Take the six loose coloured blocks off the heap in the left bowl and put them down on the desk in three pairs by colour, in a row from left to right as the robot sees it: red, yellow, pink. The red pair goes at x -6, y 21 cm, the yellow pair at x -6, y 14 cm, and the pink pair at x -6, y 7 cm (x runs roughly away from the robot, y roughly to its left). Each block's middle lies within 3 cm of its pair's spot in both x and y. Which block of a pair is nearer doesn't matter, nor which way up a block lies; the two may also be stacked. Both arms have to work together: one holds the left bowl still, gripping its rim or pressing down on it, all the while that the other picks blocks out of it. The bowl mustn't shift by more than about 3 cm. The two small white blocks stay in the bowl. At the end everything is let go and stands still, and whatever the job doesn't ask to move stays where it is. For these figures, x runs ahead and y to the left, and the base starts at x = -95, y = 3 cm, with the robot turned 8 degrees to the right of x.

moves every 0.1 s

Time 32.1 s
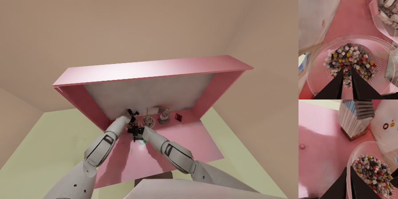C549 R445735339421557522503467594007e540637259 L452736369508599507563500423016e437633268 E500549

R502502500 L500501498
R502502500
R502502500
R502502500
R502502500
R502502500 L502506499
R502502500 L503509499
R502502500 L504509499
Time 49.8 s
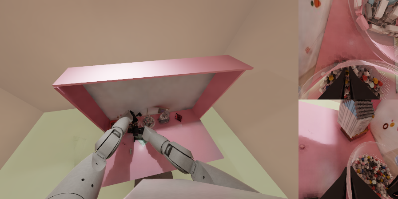C549 R445735339421557522503467594007e540637259 L459744372519598511549500413007e447630276 E500549

R502502500 L499500499500500500495
R502502500 L496490498500500500506
R502502500 L494479497
R502502500 L489466496
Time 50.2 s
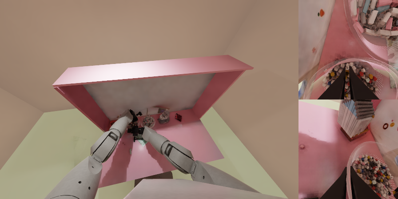C549 R445735339421557522503467594007e540637259 L460738372519598510549500413007e441632272 E500549

R502502500 L487473495
R502502500 L485464494
R502502500 L491477495
R502502500 L498488499
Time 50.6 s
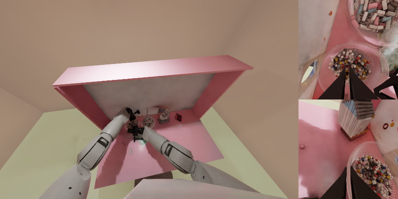C549 R445735339421557522503467594007e540637259 L456727370519598510549500413007e430633265 E500549

R502502500 L497501499
R502502500
R502502500
R502502500 L502500500
R502502500
R502502500
R502502500 L492495490500498500500
R502502500 L484491479500497500500
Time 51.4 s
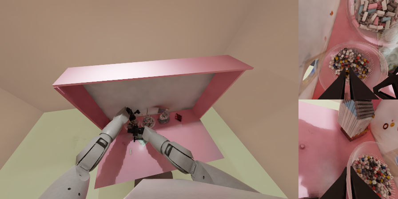C549 R445735339421557522503467594007e540637259 L456725369519597512550500413007e427633262 E500549

R502502500 L475491470499496501500
R502502500 L467494467498495502500
R502502500 L470492468499496501500
R503502500 L476491469500497500500
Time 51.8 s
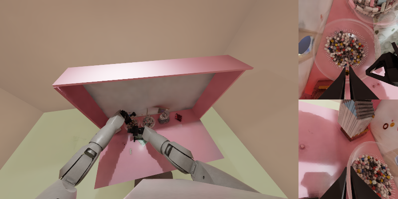C549 R445735339421557522503467594007e540637259 L446721358517598512555501416007e415635250 E500549

R502502500 L478490469500497499500
R502502500 L476491469499496500500
R502502500 L474491469499496501500
R502502500 L475491470499496501500
